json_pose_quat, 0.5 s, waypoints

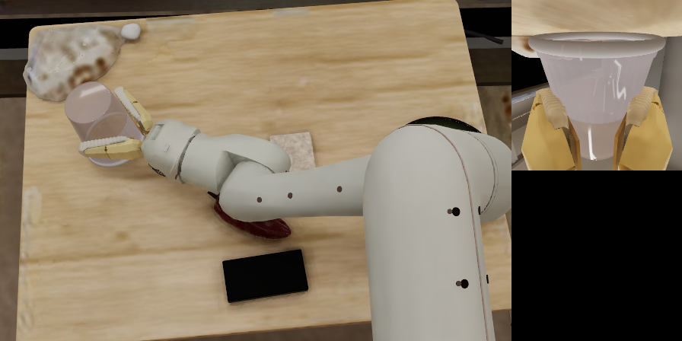R 662 227 78, 50 86 -11, -86 51 0, 97. Camera 159 15 1083, 37 -2 -93, -6 -100 0
{"arm": {"position": [0.662, 0.227, 0.078], "rotation": [0.580, -0.369, 0.645, 0.333], "gripper": 0.097}}

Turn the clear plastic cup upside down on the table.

{"arm": {"position": [0.658, 0.219, 0.070], "rotation": [0.578, -0.368, 0.647, 0.334], "gripper": 0.135}}
